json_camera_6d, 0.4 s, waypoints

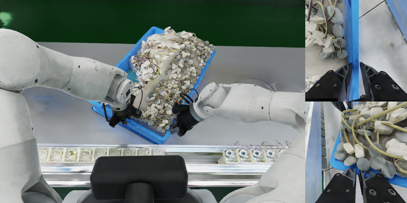R 76 127 851, -58 53 62, 29 -58 76, 0. L -109 77 849, 4 52 85, -51 75 -43, 17. Camera 850, 3 -55 -84
{"right": {"position": [0.076, 0.127, 0.851], "rotation": [-0.759, -0.624, -0.185, 0.288, -0.577, 0.764], "gripper": 0.000}, "left": {"position": [-0.109, 0.077, 0.849], "rotation": [0.860, 0.418, -0.294, -0.510, 0.746, -0.428], "gripper": 0.017}}

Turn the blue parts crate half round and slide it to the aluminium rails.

{"right": {"position": [0.047, 0.122, 0.848], "rotation": [-0.739, -0.644, -0.200, 0.293, -0.574, 0.765], "gripper": 0.000}, "left": {"position": [-0.139, 0.094, 0.847], "rotation": [0.846, 0.437, -0.306, -0.533, 0.704, -0.469], "gripper": 0.013}}
